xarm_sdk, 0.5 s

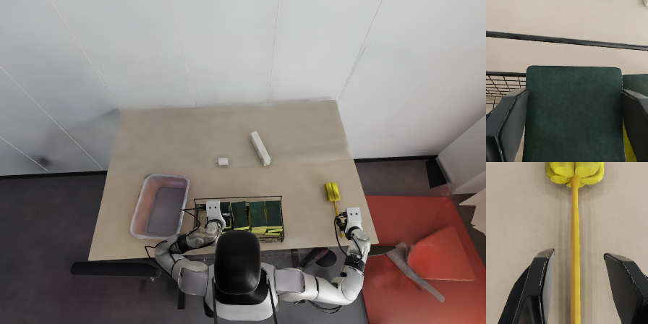R 274 -400 54, 70 8 -71, 12 -99 1, 36. L 283 94 114, 80 -6 -59, 3 -99 15, 61. Camera -82 -21 1110, 50 3 -86, 3 -100 -2
right.set_servo_cartesian([273.5, -400.1, 53.8, 179.5, -44.9, 7.5])
right.set_gripper_position(384)
left.set_servo_cartesian([282.6, 94.3, 114.1, 166.1, -52.5, 12.8])
left.set_gripper_position(639)

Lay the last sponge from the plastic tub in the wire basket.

right.set_servo_cartesian([281.0, -398.5, 29.8, 180.3, -44.5, 7.1])
right.set_gripper_position(383)
left.set_servo_cartesian([282.9, 98.9, 112.9, 166.3, -52.1, 12.1])
left.set_gripper_position(770)
